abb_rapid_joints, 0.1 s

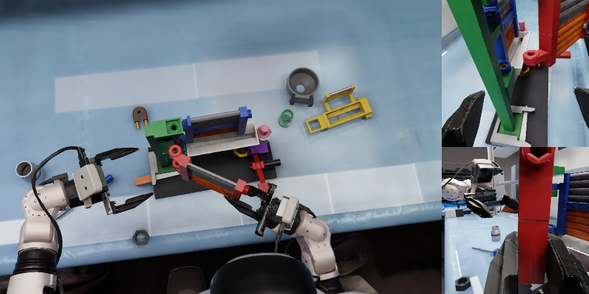R joints 9 -4 9 -19 16 -6 53, 221 2 170, 48 83 28, 87 -49 -4, 19. L joints -22 78 -27 12 -63 -15 -70, 274 170 171, 27 -91 -30, -96 -27 -6, 82. Camera 86 37 952, 28 -3 -96, -10 -100 0
T_ROB_R: MoveAbsJ [9.2,-3.7,9.3,-19.3,16.5,-5.7,53.3], vmax, fine, tool0;
T_ROB_R: g_MoveTo 19.1;
T_ROB_L: MoveAbsJ [-22.3,77.8,-26.8,12.2,-62.6,-14.6,-69.9], vmax, fine, tool0;
T_ROB_L: g_MoveTo 82.3;

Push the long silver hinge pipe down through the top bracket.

T_ROB_R: MoveAbsJ [11.7,-3.0,9.5,-18.1,13.8,-10.2,52.8], vmax, fine, tool0;
T_ROB_R: g_MoveTo 0.0;
T_ROB_L: MoveAbsJ [-22.3,77.8,-26.8,12.2,-62.7,-14.6,-69.9], vmax, fine, tool0;
T_ROB_L: g_MoveTo 83.3;
